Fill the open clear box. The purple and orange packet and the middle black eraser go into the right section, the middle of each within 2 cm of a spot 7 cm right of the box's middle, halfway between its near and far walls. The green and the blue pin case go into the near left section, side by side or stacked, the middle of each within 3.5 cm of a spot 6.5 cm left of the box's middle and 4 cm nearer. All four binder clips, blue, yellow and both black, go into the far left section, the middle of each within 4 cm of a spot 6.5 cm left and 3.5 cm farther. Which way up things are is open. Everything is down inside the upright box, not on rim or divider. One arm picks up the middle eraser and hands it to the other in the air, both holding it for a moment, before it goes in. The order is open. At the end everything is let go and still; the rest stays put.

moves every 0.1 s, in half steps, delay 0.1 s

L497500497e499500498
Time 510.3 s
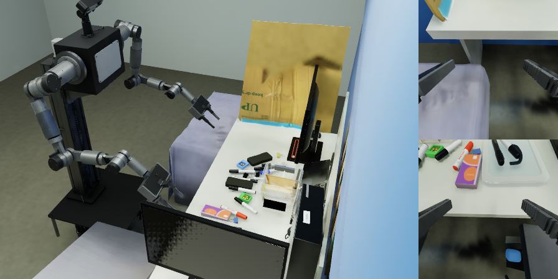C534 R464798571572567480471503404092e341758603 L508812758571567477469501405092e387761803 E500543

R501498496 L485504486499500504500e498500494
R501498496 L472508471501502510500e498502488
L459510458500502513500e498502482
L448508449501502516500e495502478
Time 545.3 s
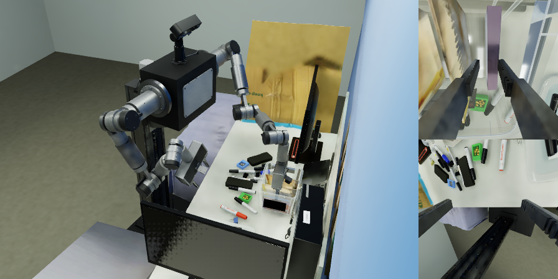C534 R490763575528585545456553428091e442756564 L573798581499600495469495405025e547727649 E500543

L501474502e518494506
L503474501
L501472502
L501472502
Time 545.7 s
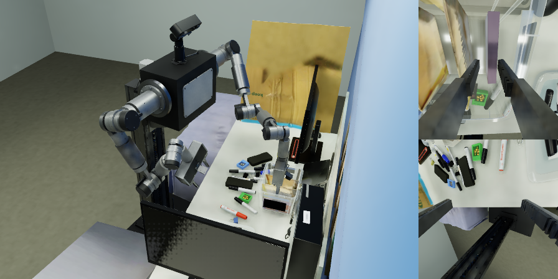C534 R490763575528585545456553428091e442756564 L573792581498600495470495405025e549726649 E500543

L501472502
L501478502
L500478500500500500540
L500474500500500500540
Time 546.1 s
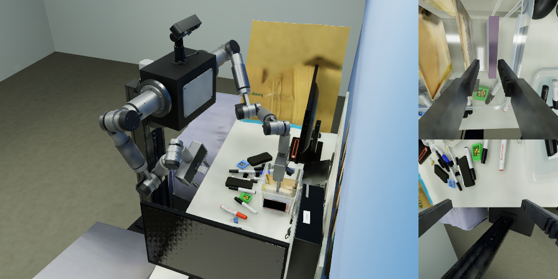C534 R490763575528585545456553428091e442756564 L573787582499600495469495405030e550725649 E500543

L501476502500500500540e515490502
L501488502500500500540e514494503
L503498501500500500530
L500500500500500500517
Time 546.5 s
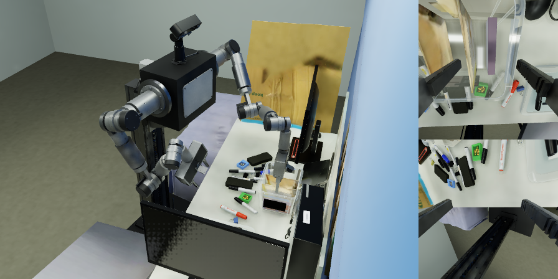C534 R490763575528585545456553428091e442756564 L573783582498600495469495405081e552724649 E500543

hold
hold
hold
L490500504e494506501
L466498517502502499500e478526507
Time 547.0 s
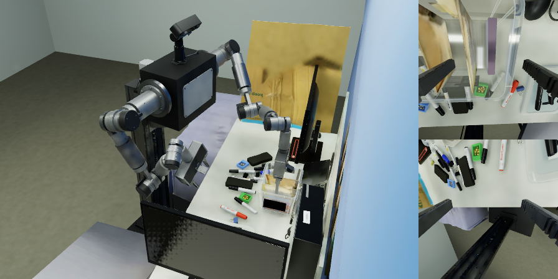C534 R490763575528585545456553428091e442756564 L573783582499600495469494405092e551725649 E500543

L439494531e459546514
L421492544e444556520
L420490552e439556524
L432488549499498503500e445546522
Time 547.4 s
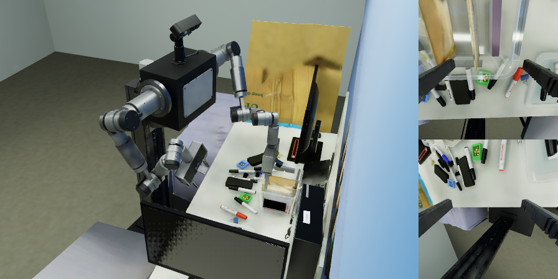C534 R490763575528585545456553428091e442756564 L560781589499600495469495405092e543733652 E500543

L456492535e465528515
L481498514e485510507
L497500502
hold
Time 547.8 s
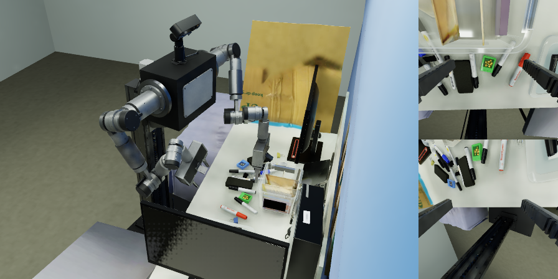C534 R490763575528585545456553428091e442756564 L553779595498600495469495405092e536739654 E500543

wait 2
L496506505e493506504
L486526518501500497500e477522516
L469546533502500496500e456538532
L453562550505500497500e439548545
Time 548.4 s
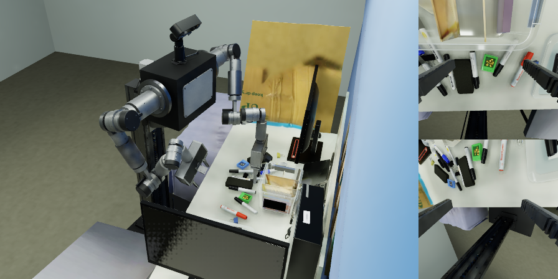C534 R490763575528585545456553428091e442756564 L550783598500600496470496405092e532742657 E500543

L439568564e421552559
L425568573503500498500e407550570
L415560579e399542572
L411546581504500502500e396528574
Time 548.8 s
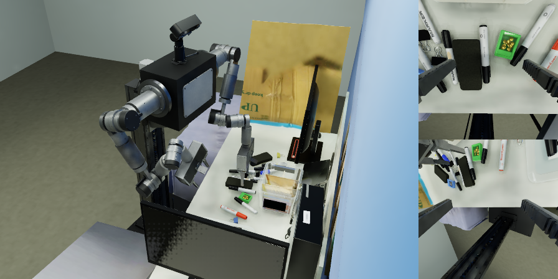C534 R490763575528585545456553428091e442756564 L537797611502600498470499405092e516752669 E500543

L417534575e403516567
L425522565502498503500e415506560
L443512552e436500545
L465508534e460498527
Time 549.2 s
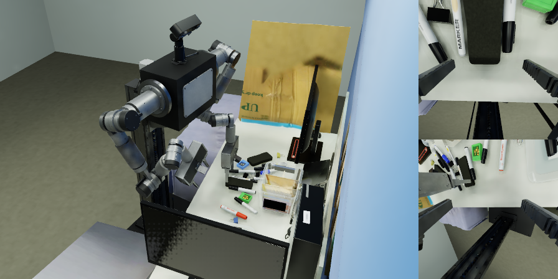C534 R490763575528585545456553428091e442756564 L521803626500600500470500404092e497756683 E500543

L487504513e486498508
hold
hold
hold
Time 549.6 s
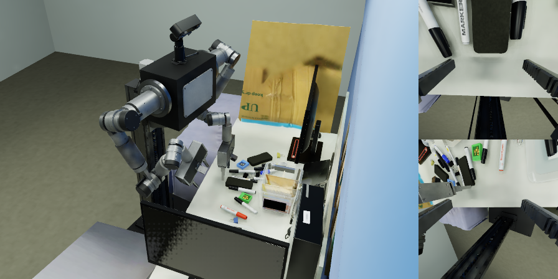C534 R490763575528585545456553428091e442756564 L517804629500600500471500404092e493756686 E500543

hold
L501514497e507502503
L506544494e518508514
L507550496e519510516
L504524500e511504507
hold
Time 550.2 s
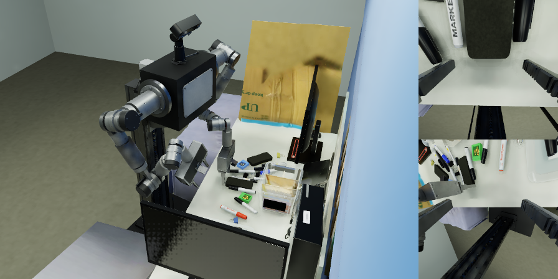C534 R490763575528585545456553428091e442756564 L518811628500600500470500405092e495757689 E500543

hold
hold
hold
L500500500500498500479
L502502499500498500479
